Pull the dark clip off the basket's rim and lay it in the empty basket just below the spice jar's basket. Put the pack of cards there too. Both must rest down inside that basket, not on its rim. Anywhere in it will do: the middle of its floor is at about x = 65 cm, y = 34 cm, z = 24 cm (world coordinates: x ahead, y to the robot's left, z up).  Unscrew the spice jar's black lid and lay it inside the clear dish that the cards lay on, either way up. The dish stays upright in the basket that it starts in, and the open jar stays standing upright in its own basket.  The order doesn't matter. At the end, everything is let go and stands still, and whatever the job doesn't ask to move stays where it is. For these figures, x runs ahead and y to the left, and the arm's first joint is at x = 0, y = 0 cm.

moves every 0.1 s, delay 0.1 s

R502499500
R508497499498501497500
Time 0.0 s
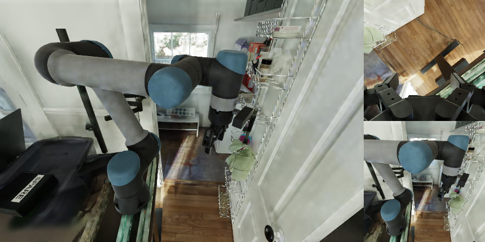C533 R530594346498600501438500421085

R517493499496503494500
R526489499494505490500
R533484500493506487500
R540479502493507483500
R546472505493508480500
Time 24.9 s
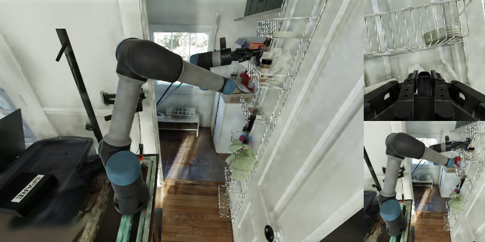C533 R588525429596480478482517403022

hold
R491507505500500503490
R466522517500499510490
R434539526500498517490
R412548526498498520490
R411545516496499517490
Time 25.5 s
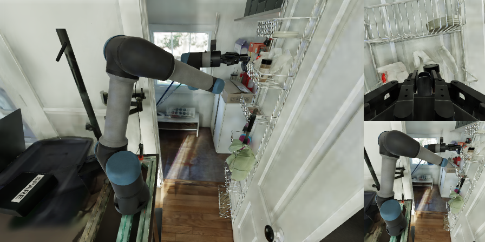C533 R573534436598494480481514403022

R434531507496499511490
R467515502498500505490
R492504500
hold
hold
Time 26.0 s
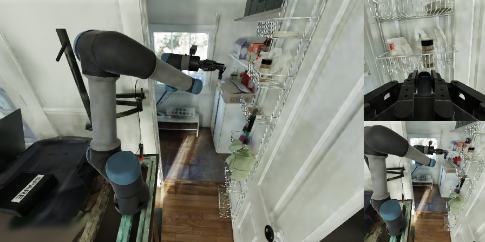C533 R552544439598506480480509402022

hold
R516507508499499502490
R557525527497498507490
R607552543496498514490
R586543532497499511490
R595556524498499513490
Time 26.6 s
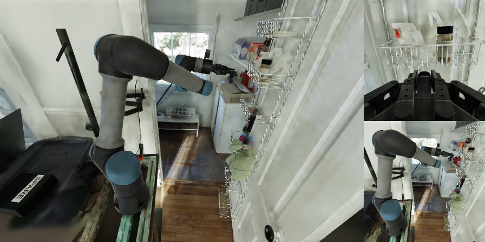C533 R570551447598513482481504402022

R596564516499500514490
R583557512500500513490
R548537503500500508490
R516515500500500503490
R514510500
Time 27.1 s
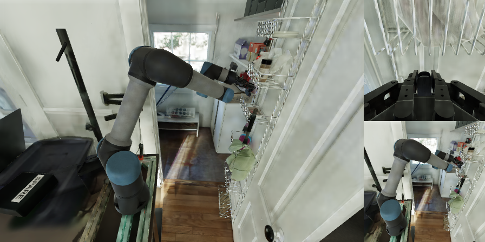C533 R606575453594530482482500402022

R501502500
hold
hold
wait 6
R503506499501500503490
R506511499501500507490
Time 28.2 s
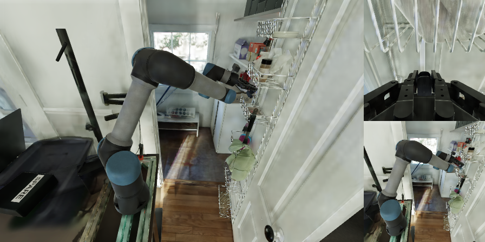C533 R608577453593532482481500402022

R507515498502500509490
R505509499501500507490
R503508498502500506490
R502509499501500507490
R502511498502500507490
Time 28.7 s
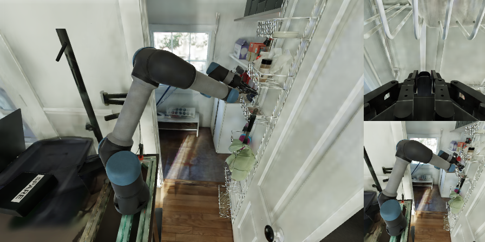C533 R611583453589543483481499402022

R501511499502500507490
R500511499502500506490
R499510499501500505490
R499509499501500505490
R498510499501500505490
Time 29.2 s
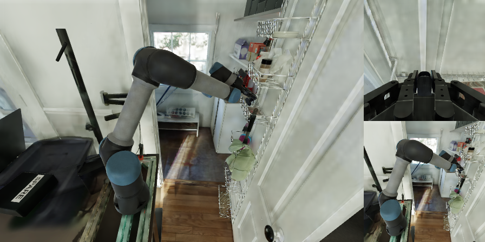C533 R611590453584552484482499402022

R498509499501500505490
R499503499
R499501498
R499498499501500499516
R499498499501500500516
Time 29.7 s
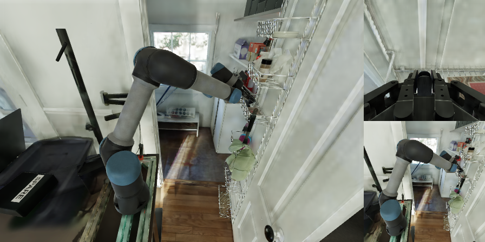C533 R611594453581557484482499402022

R499497499501500500516
R499498499500500500508
R499496499
R499496499
R499498499
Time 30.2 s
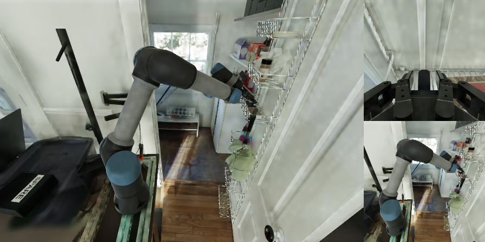C533 R611594453581556485482499402038

hold
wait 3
R497494501500500498508
R495488501499500496508
R495489501499500497507
R495489501499500497508
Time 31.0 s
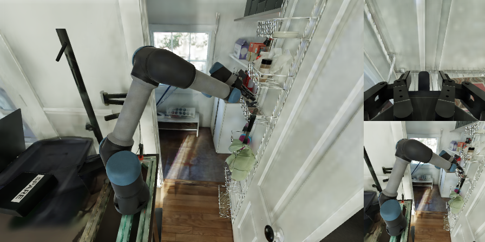C533 R610591453583554484482500402046

R494488501500500496508
R495489501500500496507
R495489501499500496508
R494488502499500496508
R495488502499500497507
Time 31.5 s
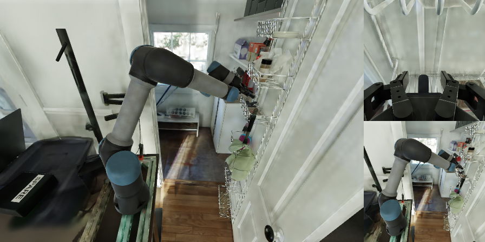C533 R608586453585549484481500402058

R497494502
hold
hold
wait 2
R491489499500501499500
R468464493498505496500
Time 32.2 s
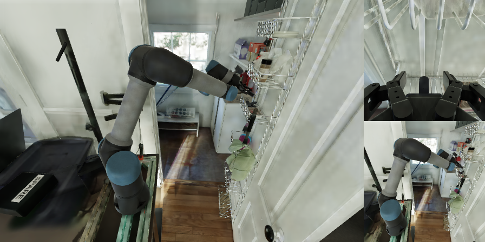C533 R607584453586548483481499402061

R439434485497509493500
R419416477496511491500
R420419474497510491500
R442443478497506493500
R473475489499503496500
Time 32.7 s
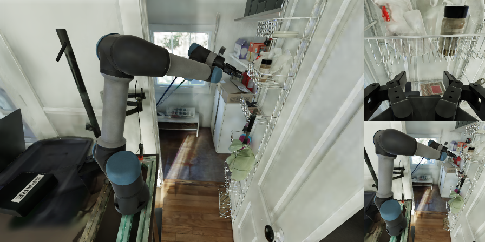C533 R579554446588537470469498405061

R493496497
R500503500
R500503500
R500503500
R500502500
R500502500
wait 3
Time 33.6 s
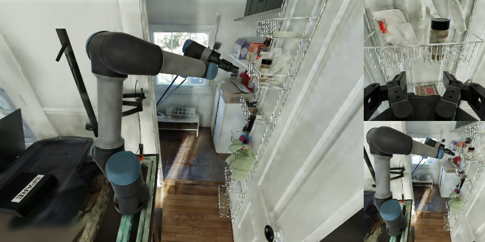C533 R575550444588534468467498406061

hold
R515479490498504496500
R538439468495512489500
R545424456494516486500
R528450469497511491500
R509486490499504497500
hold
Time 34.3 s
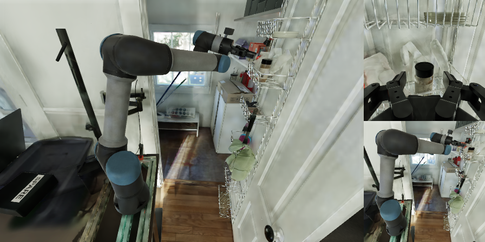C533 R586530432586521454453498412061

hold
hold
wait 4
R514503493
R539509480
R549511474
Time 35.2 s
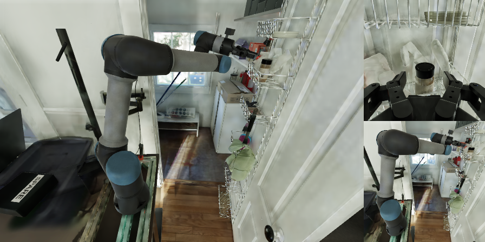C533 R589530431586521454453498412061

R532507482
R510502494
hold
hold
hold
R500500500500500500460
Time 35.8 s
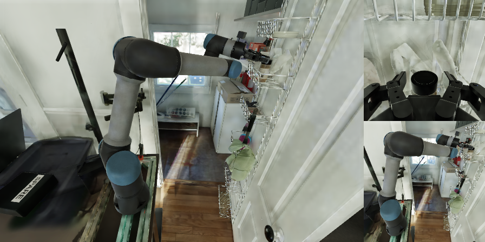C533 R599533425586521454453498412061

R500500500500500500460
R500500500500500500460
R500500500500500500460
R500500500500500500460
R500500500500500500460
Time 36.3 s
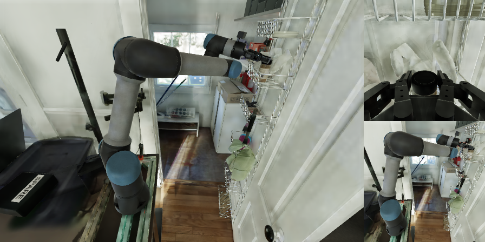C533 R599533425586521454453498412041

R500500500500500500460
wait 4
R500503500
R500506500
R500505500500496500490
R500505501500493501490
R500506501500486501490
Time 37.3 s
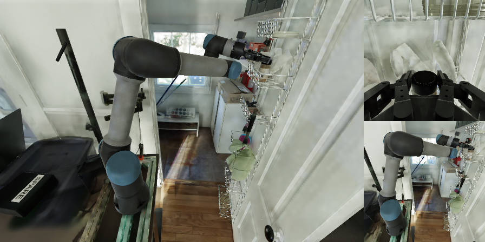C533 R599533425587520456455499411041

R500505501500481501490
R501505501500477501490
R501506501500477501490
R500506501500478501490
R500506500500478501490
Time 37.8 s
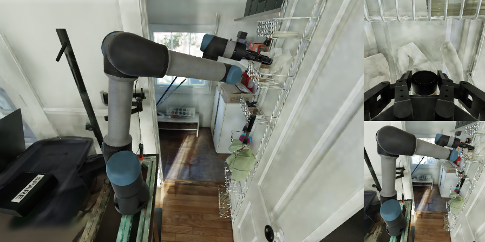C533 R600533426597520485484501401041

R500506501500478501490
R500506500500477501490
R500506501500477501490
R500506500500478501490
R500506500501478501490
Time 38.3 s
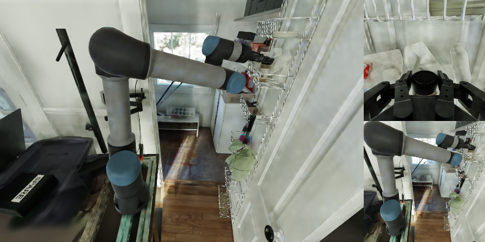C533 R600532426596520520520501402041

R499506500501478501490
R499506500500478502490
R499506500500478501490
R500506500500478501490
R500506500501477501490
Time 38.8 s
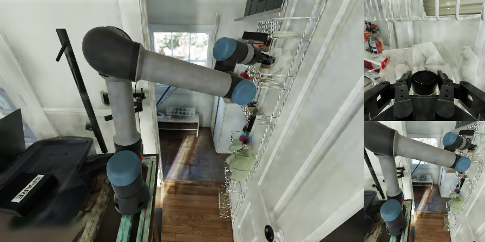C533 R600532427583519552552502415041

R500506500501478502490
R500506500501478502490
R500506500501478501490
R501506500500477501490
R501504500500486501490
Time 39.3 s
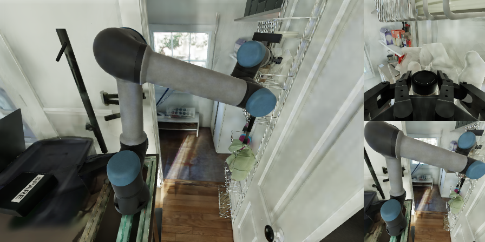C533 R599532427560518578579503439041

R502502500500494502490
R502497500
R502491499
R501491500
R501491500500506500490
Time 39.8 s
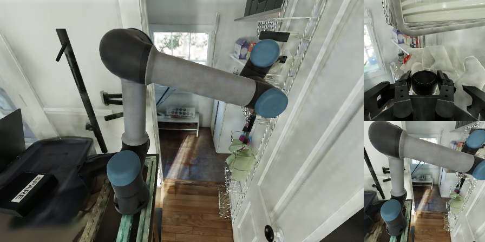C533 R600531427552518583584504446041

R500491500500512500490
R499488499499517500490
R498488500499517500490
R498492500499511500490
R498497501500504500490
